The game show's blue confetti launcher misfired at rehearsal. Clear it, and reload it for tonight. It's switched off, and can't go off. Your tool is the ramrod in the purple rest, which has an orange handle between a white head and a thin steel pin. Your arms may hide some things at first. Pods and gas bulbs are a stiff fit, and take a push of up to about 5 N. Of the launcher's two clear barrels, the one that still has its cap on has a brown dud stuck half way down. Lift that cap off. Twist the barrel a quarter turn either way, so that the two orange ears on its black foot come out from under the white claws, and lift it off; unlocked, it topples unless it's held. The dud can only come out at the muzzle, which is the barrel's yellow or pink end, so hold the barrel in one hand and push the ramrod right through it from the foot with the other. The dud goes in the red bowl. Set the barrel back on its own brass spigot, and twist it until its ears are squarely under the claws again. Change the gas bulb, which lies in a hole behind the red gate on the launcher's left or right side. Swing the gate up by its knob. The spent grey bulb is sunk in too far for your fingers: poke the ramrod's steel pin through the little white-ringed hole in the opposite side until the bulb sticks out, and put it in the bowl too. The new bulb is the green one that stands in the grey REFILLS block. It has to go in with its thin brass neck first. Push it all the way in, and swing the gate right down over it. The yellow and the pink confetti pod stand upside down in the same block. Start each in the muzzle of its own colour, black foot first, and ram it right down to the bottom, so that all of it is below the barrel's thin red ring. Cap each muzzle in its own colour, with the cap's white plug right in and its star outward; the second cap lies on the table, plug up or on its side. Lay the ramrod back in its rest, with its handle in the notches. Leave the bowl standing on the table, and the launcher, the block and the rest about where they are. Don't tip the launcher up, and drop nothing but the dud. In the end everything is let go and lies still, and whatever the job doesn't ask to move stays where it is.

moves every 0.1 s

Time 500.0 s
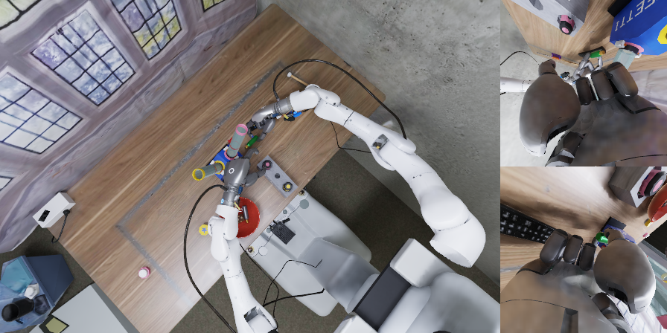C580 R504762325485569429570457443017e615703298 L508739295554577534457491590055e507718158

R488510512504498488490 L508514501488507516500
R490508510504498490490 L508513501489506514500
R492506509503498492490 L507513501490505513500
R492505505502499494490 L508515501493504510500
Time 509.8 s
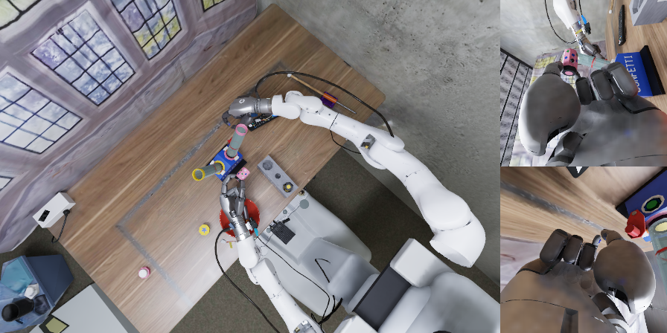C580 R478756336465588468574505433005e606702298 L490730277547468582436552557029e552730144

R497495505503500502500 L501502500
R497495505504500503500
R496494506504500503500
R498496504503500502500
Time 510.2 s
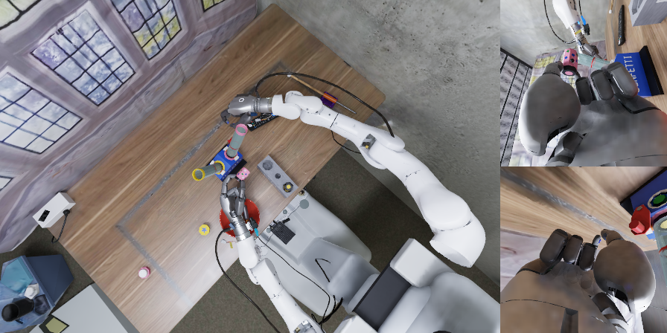C580 R477754337462588471574510434005e607702298 L490731277547468582436552556029e552730144

R499498503
R500499502
R500500502
R500499503
R500499503
R500499502
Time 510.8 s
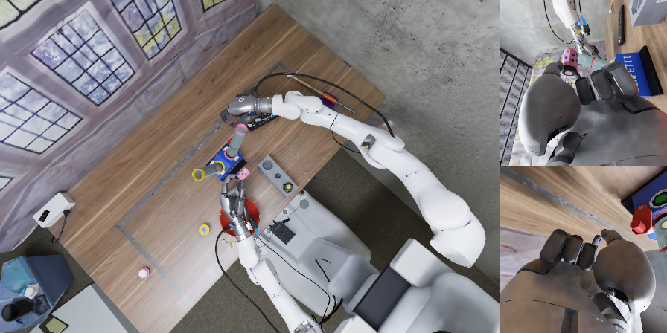C580 R477754337462588472574511434005e607702298 L490731277547468582436552556029e552730144

hold
hold
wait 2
R493500492502500502494
R485500484503500504494
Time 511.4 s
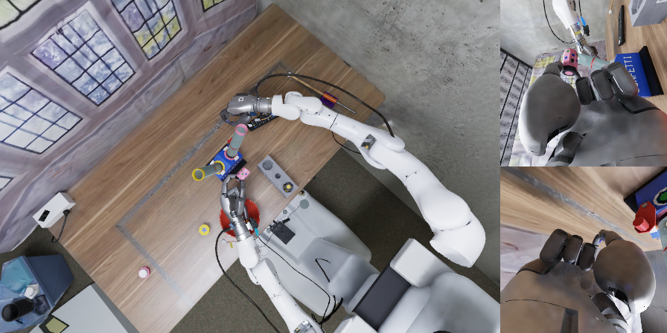C580 R475753337460588475574515434000e607702298 L490731277547468582436552556029e552730144

R481506475503499504500
R482512474503499504500
R497509476
R512506476
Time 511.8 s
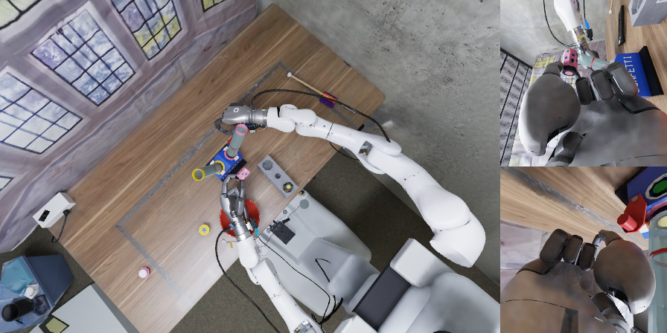C580 R471755328456587478573521435000e608706295 L490731277547468582436552556029e552730144

R522504478
R524504478
R525509478
R526515479
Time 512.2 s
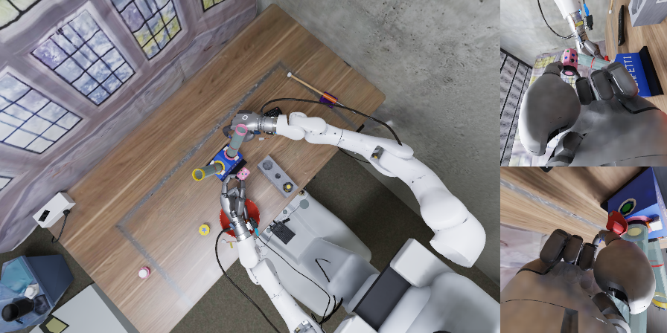C580 R479756321455587478573521435000e619709293 L490731277547468582436552556029e552730144

R525519481
R523521483
R514513489
R509512493
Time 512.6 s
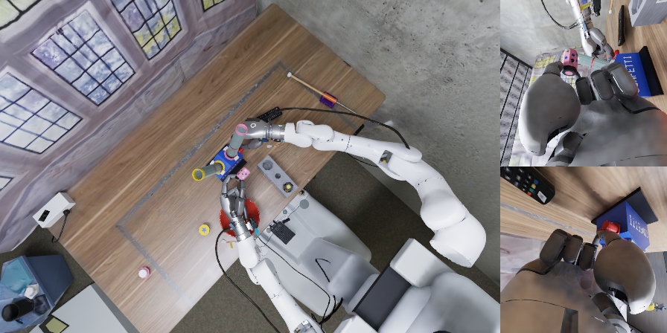C580 R486762316456587477573520435000e627711290 L490731277547468582436552556029e552730144

R507513495
R509509498
R510504501
R513493507
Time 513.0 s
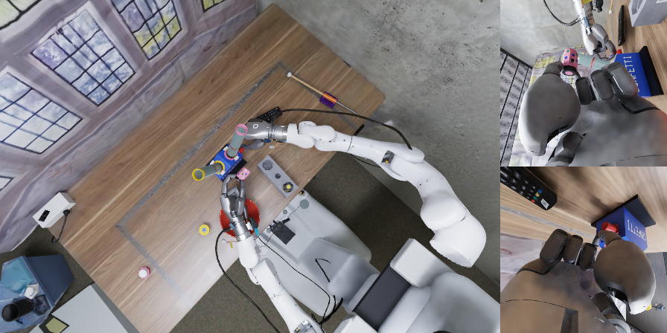C580 R489763317456587477573521435000e629711290 L490731277547468582436552556029e552730144

R514485511
R508487509
R503495503
R501501497
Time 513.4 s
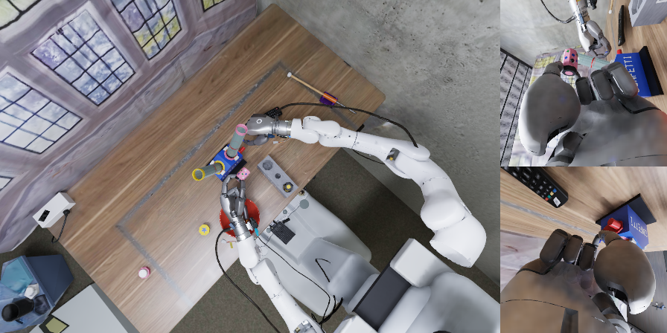C580 R492759320456587478573521435000e631709292 L490731277547468582436552556029e552730144

R501501497
R501501498
R501502499
hold
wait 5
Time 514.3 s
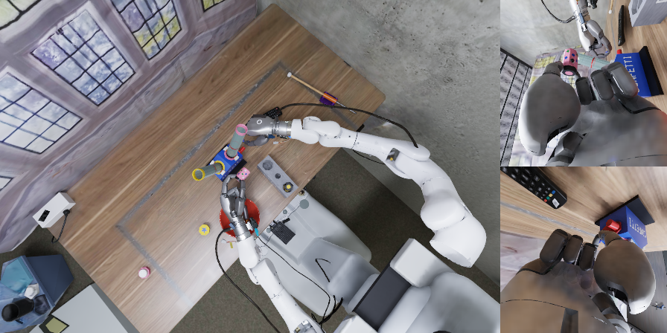C580 R492759319456587477573520435000e632709292 L490731277547468582436552556029e552730144

R506496496495500502540
R511493493491500503540
R517490491488500505540
R519487488486500507522
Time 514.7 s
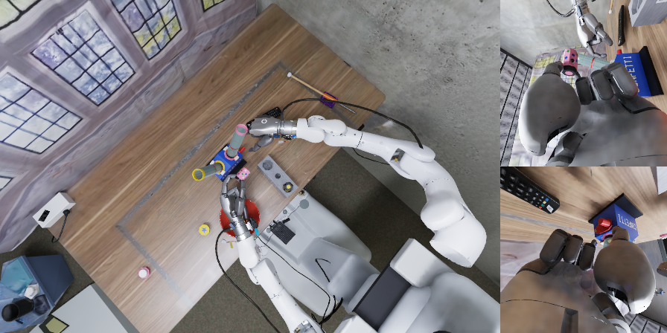C580 R495756317452581467573515433044e635709291 L490731277547468582436552556029e552730144

R520486487485500508512
R519486485484499508500
R515484484484499507500
R513486485484500507500
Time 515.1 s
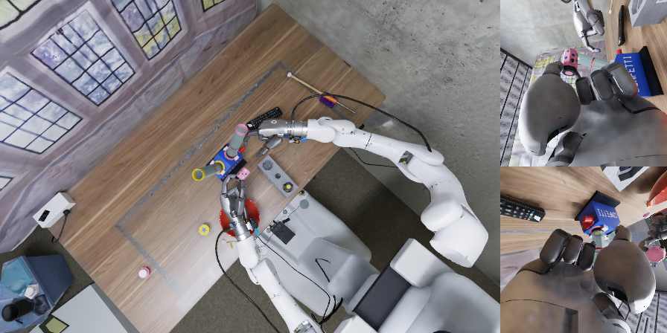C580 R503749310444563447572506431055e642710288 L490731277547468582436552556029e552730144

R510484483484500507500
R509484481483499507500
R506483480483499508500
R503484481483500508500
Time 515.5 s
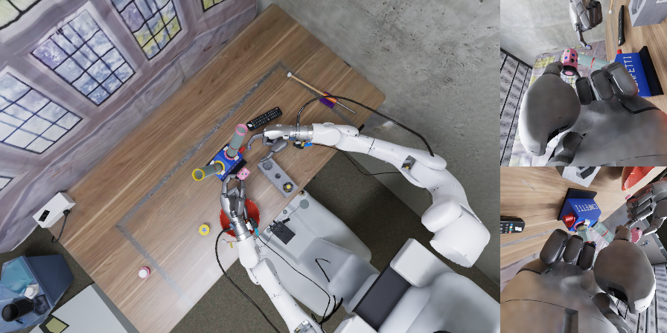C580 R506741303438542434572497431055e645712284 L490731277547468582436552556029e552730144

R501487482484500507500
R499486482485499507500
R496487484486499507500
R495490486487500506500
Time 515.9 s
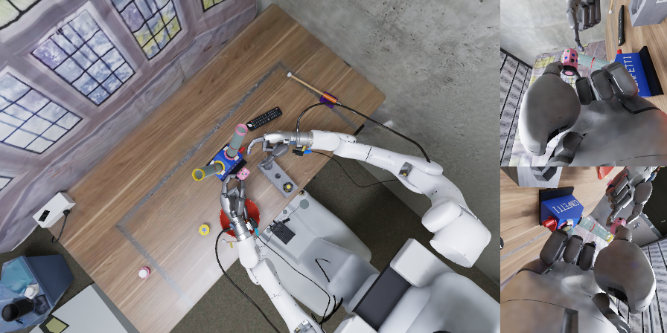C580 R505735297435521427573490433055e645715279 L490731277547468582436552556029e552730144

R497496491493500503500
R497497492495499502500
R495494493494499503500
R495496494495500502500
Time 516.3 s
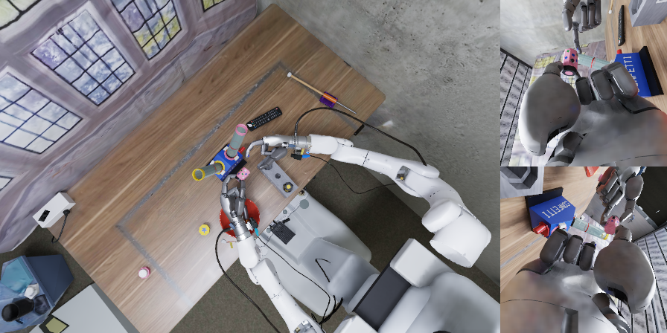C580 R504734294435512425574486434055e644717277 L490731277547468582436552556029e552730144

R495496495496500502500
R496494496495500502500
R496496495496500502500
R496497496497500502500
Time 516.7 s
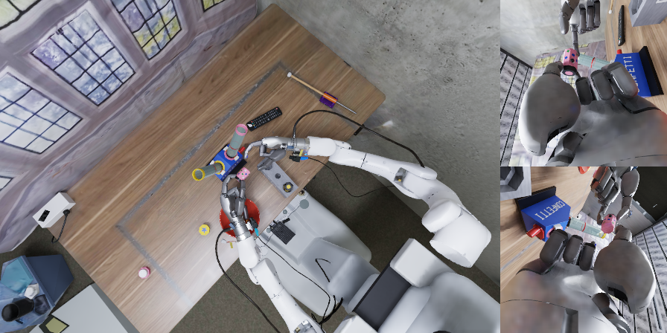C580 R503732293435506424574484435055e642719276 L490731277547468582436552556029e552730144

R496497495496500502500
R496497496496499502500
R496497496497499501500
R496498498
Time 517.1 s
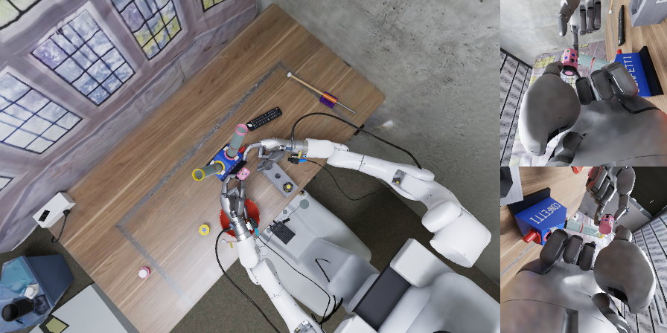C580 R501731291435501424575482436055e641720274 L490731277547468582436552556029e552730144

R498497499
R498497499
R499497500
R499498500
R499498500
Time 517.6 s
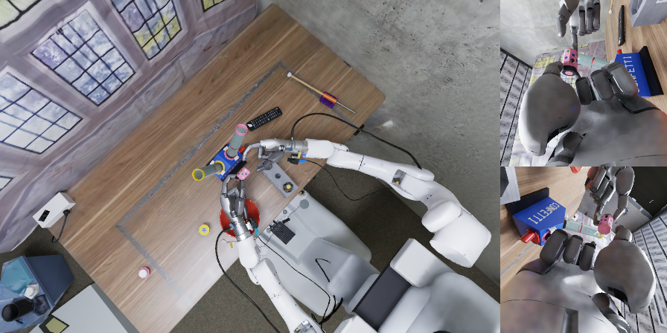C580 R501731291435501424575482436055e641720274 L490731277547468582436552556029e552730144

hold
hold
R496500496500500501500
R492501491499500502500
R491502489
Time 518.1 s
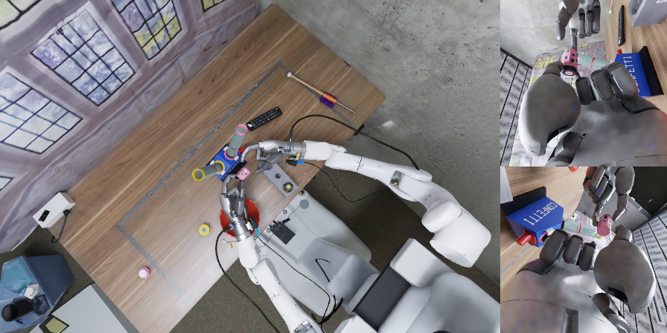C580 R499731288435499424575483436055e639721273 L490731277547468582436552556029e552730144

R492502491
R495500496
R496500495
R495500494
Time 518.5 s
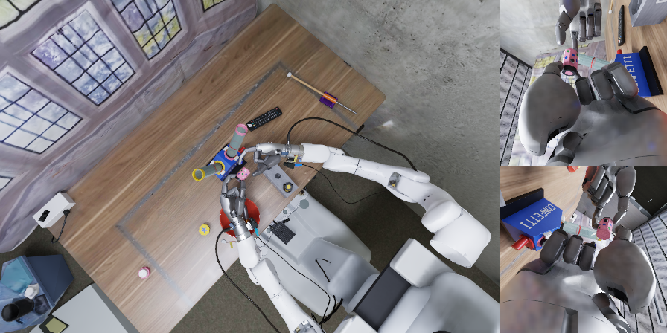C580 R498731287435499424575483436055e638722273 L490731277547468582436552556029e552730144

R496500495
R497499496
R496499496
R495499494
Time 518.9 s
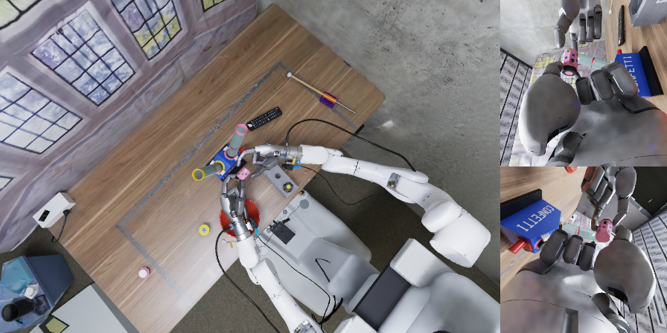C580 R496731285435499424575483436055e638722272 L490731277547468582436552556029e552730144

R496500495
R498500497500500500460
R499500498500500500460
R499500499500500500467
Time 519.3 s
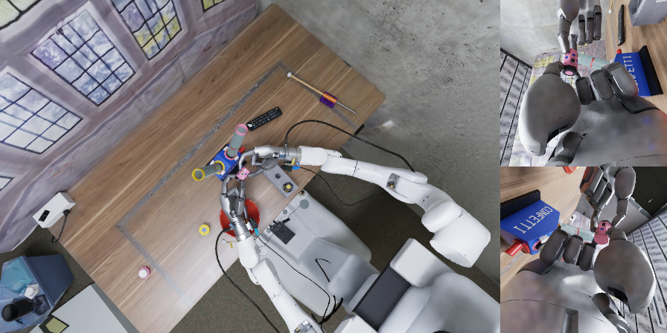C580 R495731284435499424575483436028e637722272 L490731277547468583436552556028e552730144

R499500500500500500475
R500500500500500500475
R500500500500500500475
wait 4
L501500500500500500529
L501500500500500500529
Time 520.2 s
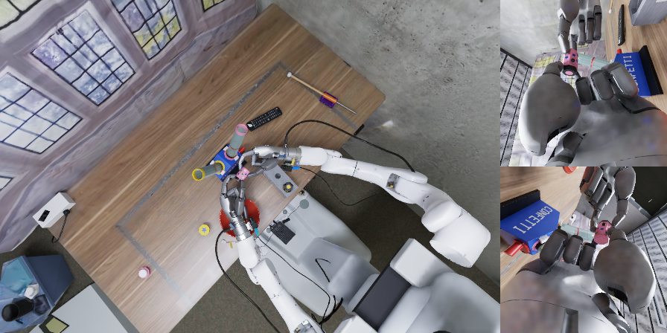C580 R495731284435499424575483436028e637722272 L490731277547468582436552556039e552730144

L500500500500500500522
hold
hold
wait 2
L494504490
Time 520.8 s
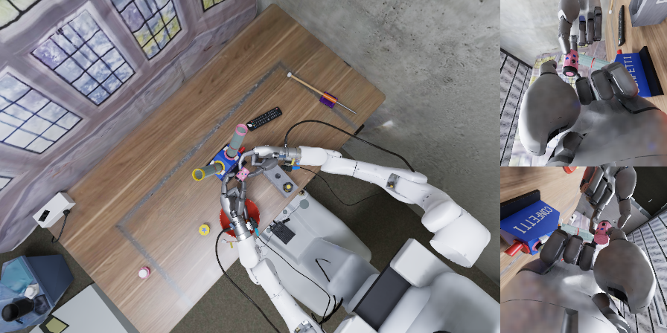C580 R495731284435499424575483436028e637722272 L490730276547468582436552557051e552729143

L489507481
R505496506503499499490 L491512479498501504506
R511492512506499497490 L496514482496503507506
R513480515512498495490 L508513490494506512500
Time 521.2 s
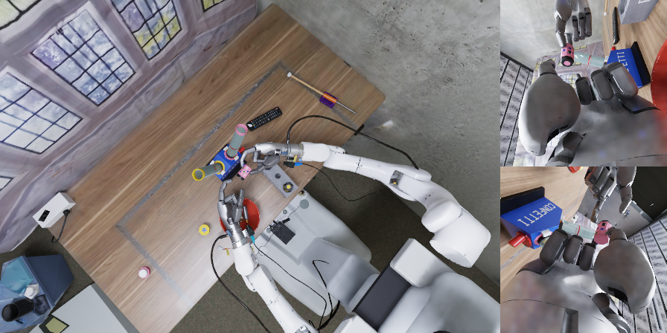C580 R497730286436503423575484436028e639721274 L488733271550471582435550557056e551729140

R512472512516496494490 L515512495492507516500
R510468512519495494490 L520510499493508517500
R507468515519495494490 L522508501493509517500
R504470519519495494490 L521508502493509517500
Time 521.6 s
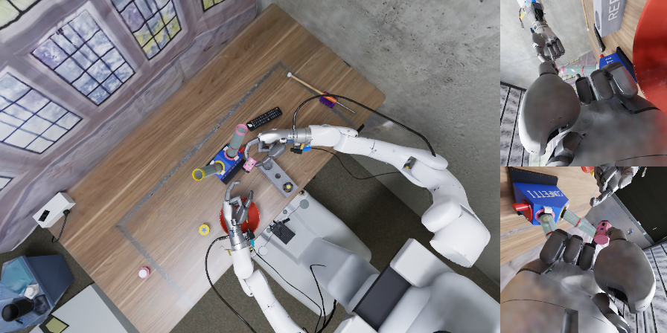C580 R502719293443531424578493438028e646710286 L496740269563496577430540559056e545728135

R502472522519495494490 L520504502494509518500
R500475524519496495490 L519503503494509518500
R499476526519496495490 L520503503494509518500
R499477526518496494490 L520504503494509518500
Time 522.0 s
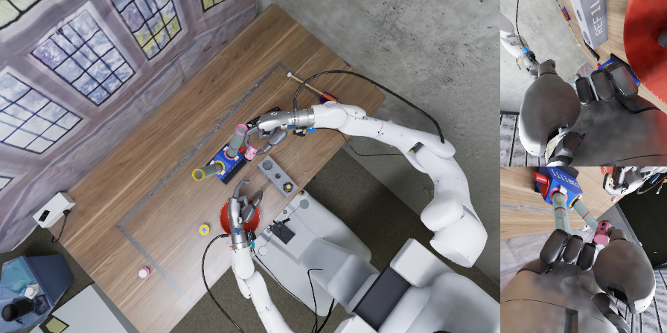C580 R502711302451554432582502443028e644700296 L505743269570520569429529564056e540726131

R499476527518496494490 L520504503493509518500
R498478527518496494490 L519504503493509518500
R497480528519496494490 L520503503494509518500
R495483528518496494490 L520504503494509518500
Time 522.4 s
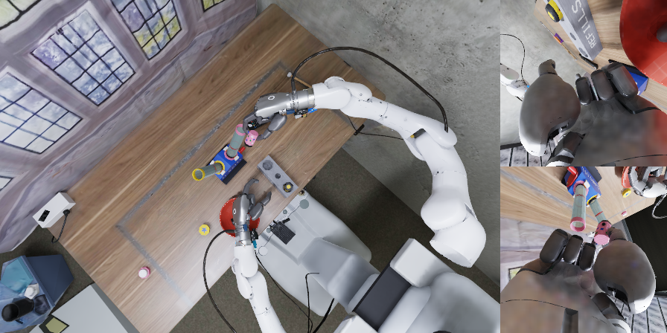C580 R502705311460572444585507448028e639692303 L512746270569541559430520569056e535724129

R493485528518496494490 L520504503493509518500
R492490525516497495490 L520504504493509518500
R491492522513497496490 L521503504494509517500
R492496517510497496490 L521503503494509517500
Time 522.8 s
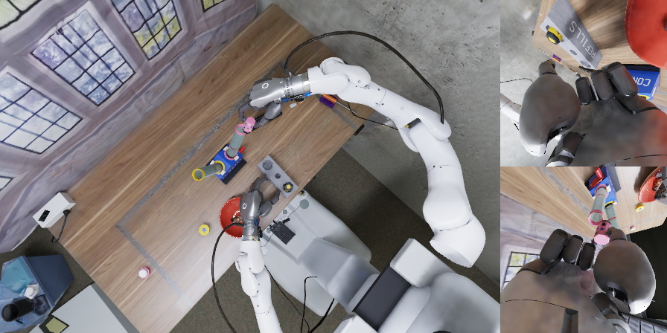C580 R499702322469587461589512456028e631686308 L521751270561566543436510576056e530723128

R493497516509498497490 L520504503494509518500
R494499511507498498490 L520503504494509517500
R495502508505499498490 L519502504494508515500
R497503503503499499490 L511499503497505509500
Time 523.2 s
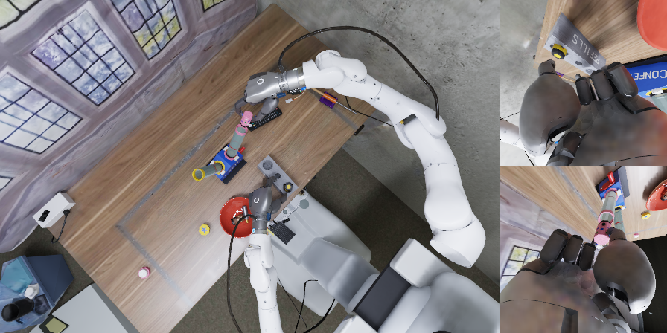C580 R497702326473591469590513459028e626684310 L529753271550581531442505582056e526722130

R497504500 L509498503498505508500
R497505499 L508502502497505510500
R498505499 L507499503498504507500
R498504499 L506499503498503506500
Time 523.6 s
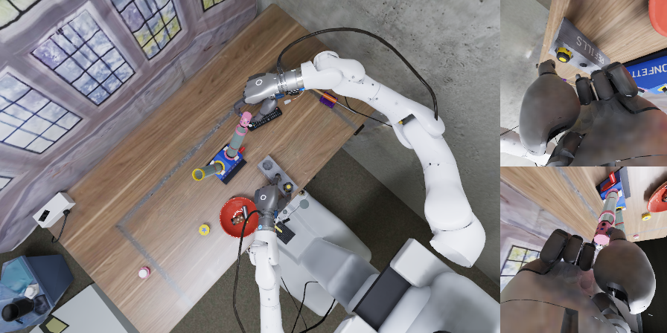C580 R496703326473591470590514459028e625684310 L532755271543587525446502584056e524722132

R498505499 L504501502498503507500
R499505498 L506499502499503505500
R500504499 L504500502499502505500
R500503499 L503501502498502506500
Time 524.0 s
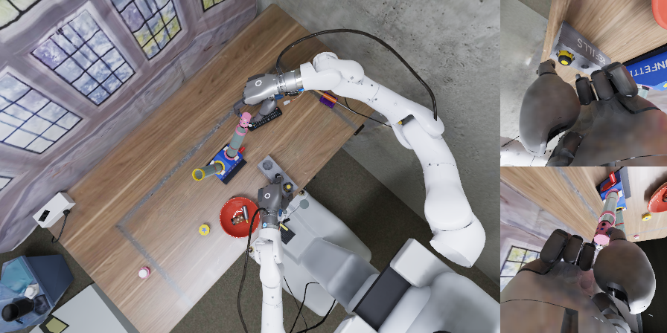C580 R496704326473591470590514459028e625684310 L534756271538590522449501586056e523723133

R500502499 L503499502499502504500
R500502499 L503497503499502503500
R500502499 L502498503499502504500
L501497504500501503500
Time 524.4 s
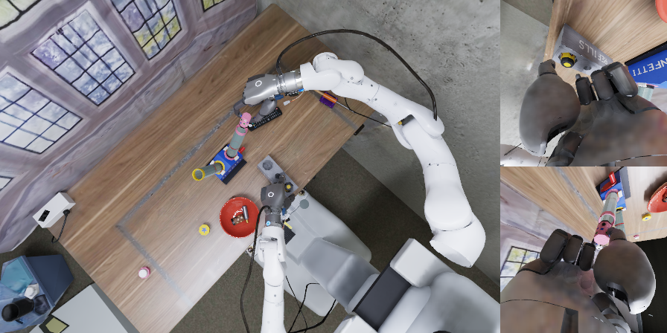C580 R496704326473591470590513459028e625684310 L536757271534592518451501587056e523723135

L500497503
L498497502
L498497502
L498497502
L498498502
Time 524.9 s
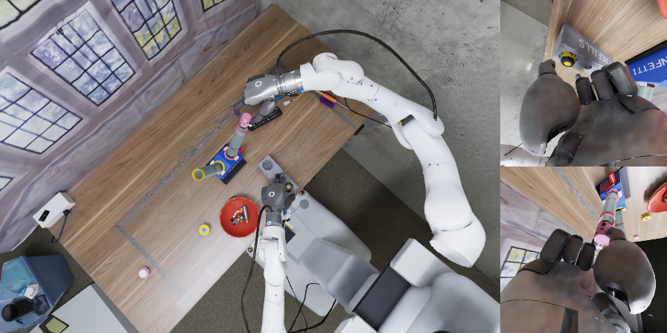C580 R496704325473591470590513459028e625684310 L536756272533592519451500587056e523723135

L498498502
L499499501
hold
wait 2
R499505499 L502508502
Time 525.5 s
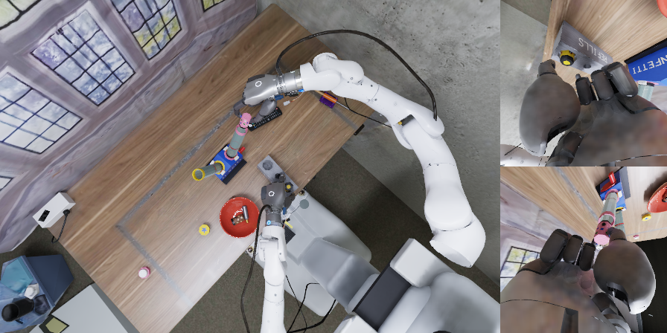C580 R496704325473591470590513459028e625684310 L536756272533593519451500587056e522723135

R498510497498500500490 L505516504
R497512495 L508520504
R497512496 L508520503
R497511496 L505512501500501500460
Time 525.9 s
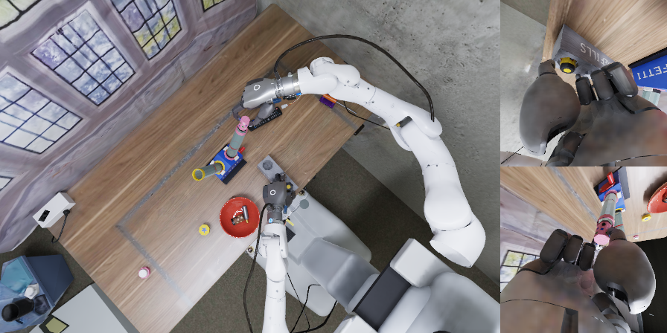C580 R495708324473591468590513459028e625686309 L538763274533593519451499587045e524724136

R497511496 L503505500499501500460
R497511496 L501501500500500500467
R497510497 L500501500500500500475
R498509497 L500501500500500500475
